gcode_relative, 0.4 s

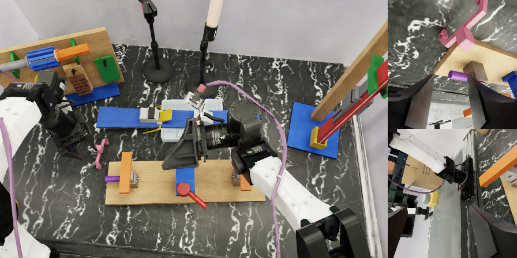R 268 28 252, -23 97 -4, 46 7 -89, 80. L 315 277 112, 1 -17 -98, 60 -79 14, 43. Camera 57 -41 893, 41 3 -91, 10 -100 1

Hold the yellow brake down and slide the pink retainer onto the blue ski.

T1 G91 G1 X0.0 Y0.0 Z0.0 A0.0 B0.0 C0.0 S80.6
T2 G91 G1 X-0.4 Y-6.5 Z-3.7 A6.2 B-6.2 C-13.3 S43.9
